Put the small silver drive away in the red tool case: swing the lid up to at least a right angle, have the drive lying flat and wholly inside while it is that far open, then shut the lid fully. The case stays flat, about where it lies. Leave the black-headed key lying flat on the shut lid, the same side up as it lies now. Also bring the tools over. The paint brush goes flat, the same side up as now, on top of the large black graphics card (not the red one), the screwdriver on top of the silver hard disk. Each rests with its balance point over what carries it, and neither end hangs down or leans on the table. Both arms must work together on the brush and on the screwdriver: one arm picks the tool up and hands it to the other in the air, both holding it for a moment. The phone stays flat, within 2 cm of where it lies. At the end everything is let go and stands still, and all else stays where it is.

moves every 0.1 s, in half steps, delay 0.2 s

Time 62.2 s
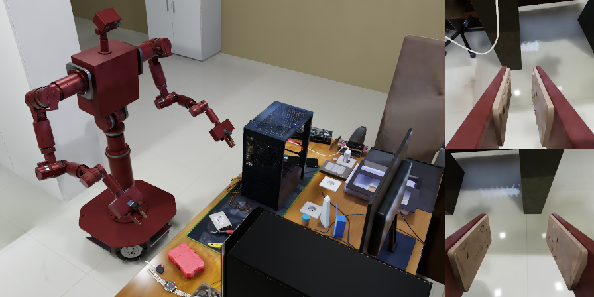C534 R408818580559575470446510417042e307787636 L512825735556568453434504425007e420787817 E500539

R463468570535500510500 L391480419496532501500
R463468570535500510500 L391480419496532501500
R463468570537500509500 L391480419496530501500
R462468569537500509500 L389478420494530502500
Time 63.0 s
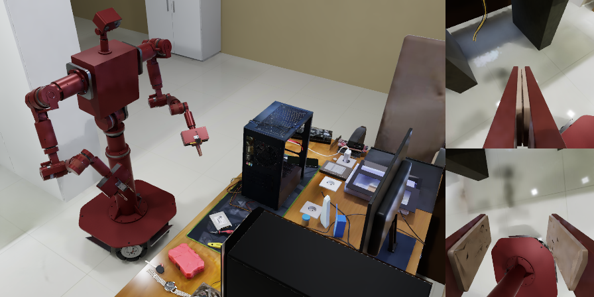C534 R390805609546587515439544434042e313785635 L466817701528565429407500464000e412788813 E500539

R476478547523500506500 L389478420494532499500
R487486530515498504500 L389478420496532501500
R496492515506498501500 L392476420496532501500e527490453
R501498504 L392476420494532502500e533486449
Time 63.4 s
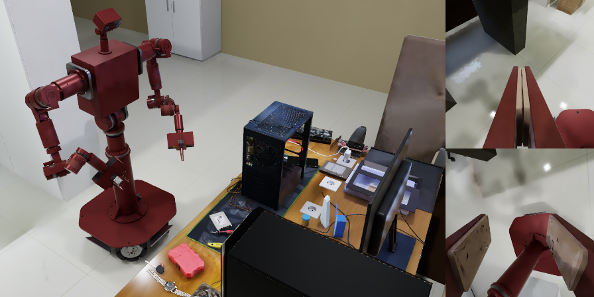C534 R383800620541585533435553446042e316785636 L443814684510563423401500487000e412787806 E500539

L393476422496532501500
L392476420496532501500
L396476423494530499500
R504498502 L398476426494530499500e535468429
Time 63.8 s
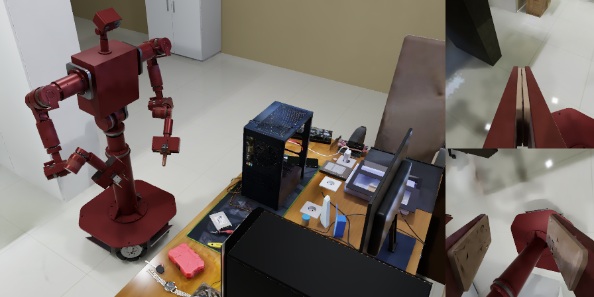C534 R383800621541584534435554446042e317785636 L420810668491560421401499511000e417785794 E500539

L426480446496522501500e540470445
L456486467497514499500
L477494484500506500500
L491496494
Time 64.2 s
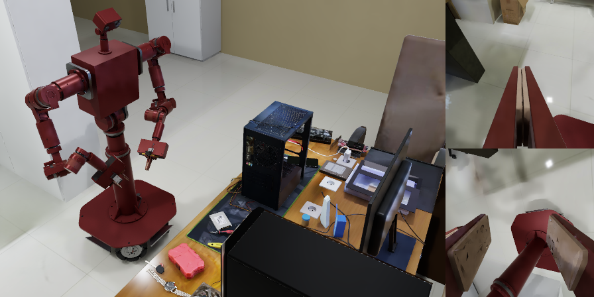C534 R383800622541584534435554446042e317785636 L402806655477558422404500529000e421780782 E500539

hold
Le511496498
Le511496498
hold
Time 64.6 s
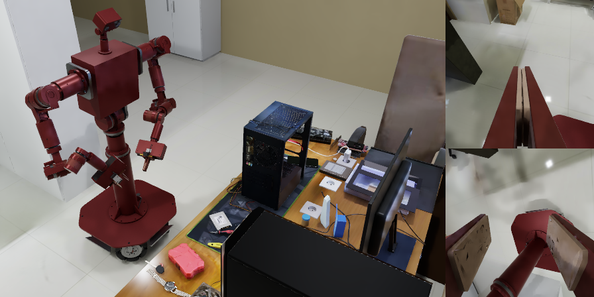C534 R383799622541584534435554446042e317785636 L400806653475558422405500530000e422779780 E500539

hold
B505498500
B509496500
B514494500
B517493500
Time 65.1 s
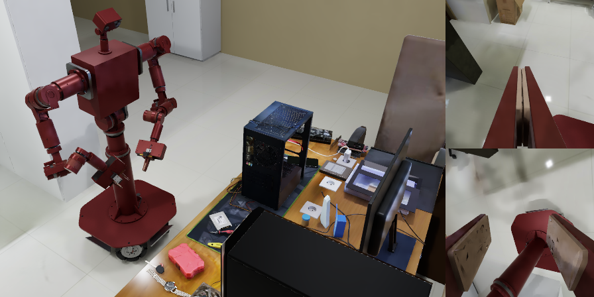C534 R383799621541584534435554446042e317785636 L401806653475558422405500530000e423779780 E500539

B518492500
B518492500
B517492500
B517493500
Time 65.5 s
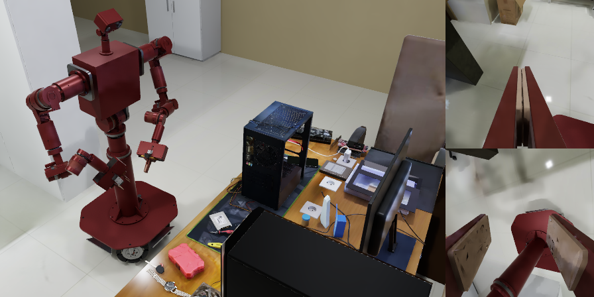C534 R386799618541584534435554446042e319785633 L403806650475558422405500530000e425779777 E500539

B517493500
B517493500
B518492500
B518492500
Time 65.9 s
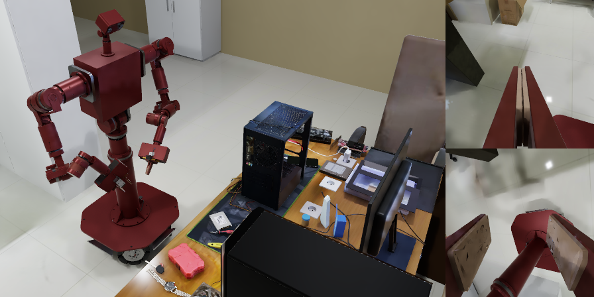C534 R388799614541584534435554446042e322785629 L406806646475558422405500530000e428779773 E500539

B518492500
B518492500
B517492500
B517493500
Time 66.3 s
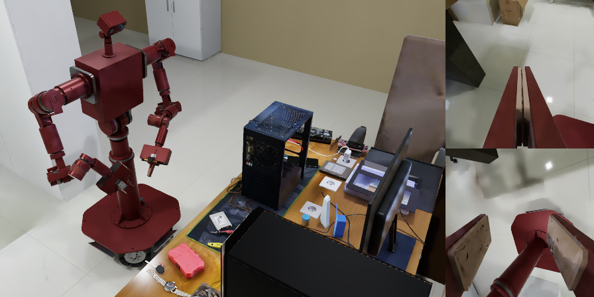C534 R392799609541584534435554446042e325785624 L409806641475558422405500530000e431779768 E500539

B517493500
B518493500
B518492500
B518492500
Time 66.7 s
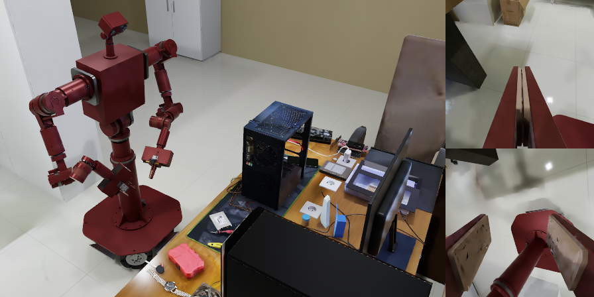C534 R394799606541584534435554446042e327785621 L411806638475558422405500530000e433779765 E500539

B518492500
B517492500
B517493500
B517493500
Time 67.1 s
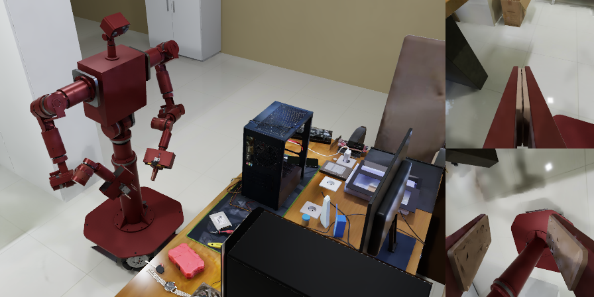C534 R397799602541584534435554446042e330785616 L414806634475558422405500530000e436779761 E500539

B517493500
B518492500
B518492500
B518492500
